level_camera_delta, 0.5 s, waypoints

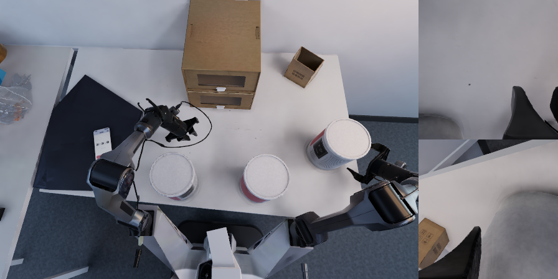R 542 873 235, -23 77 59, -46 45 -77, 99. L -103 870 336, 41 91 1, 83 -38 41, 27. Camera 958, -3 94 34, 100 3 0

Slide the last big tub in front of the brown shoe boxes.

R459517514501496505501 L366503509513506520473
